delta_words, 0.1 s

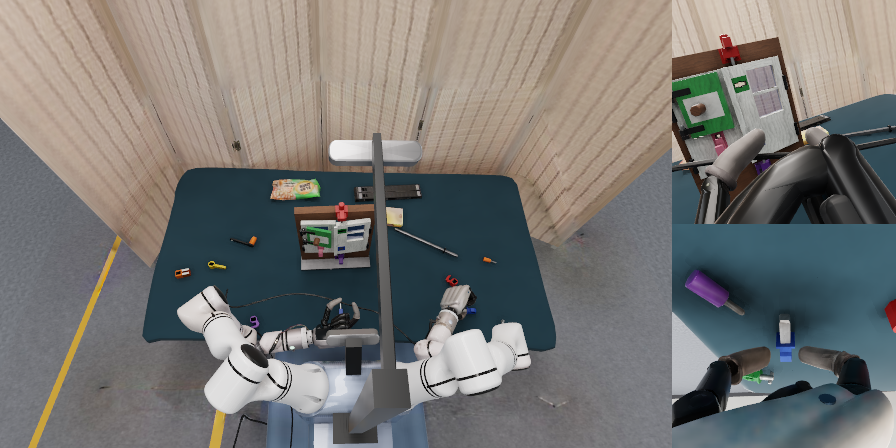R 431 1218 401, 63 78 -8, 12 0 99, 25, tips 14 95 118, 4 120 150, -8 78 94, -25 82 77, -43 76 77. L 34 1048 360, 32 -13 94, 93 24 -28, 32, tips 19 94 119, 44 121 142, 34 75 79, 51 74 70, 61 80 51. Camera 1255, 0 86 51, 100 0 0

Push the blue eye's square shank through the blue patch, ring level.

R right 0 tipaway 0 open 1t500500499i500500500l500500500 L left 1 up 2 away 2 tipaway 0 open 6t500500499i500500500
